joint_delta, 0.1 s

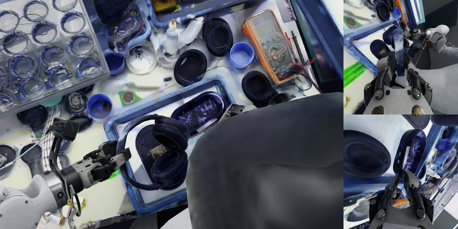R joints -86 -41 60 -127 -126 -57 12, 308 -113 77, 34 48 -81, 67 47 57, 12. L joints 39 -1 -4 -127 -19 -21 -13, 273 148 199, 29 -86 -43, -38 -51 77, 23. Camera 146 72 1029, 21 -6 -98, -26 -97 0

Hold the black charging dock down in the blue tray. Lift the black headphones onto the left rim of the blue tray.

R666527362509797497746506 L552510552526503432590477
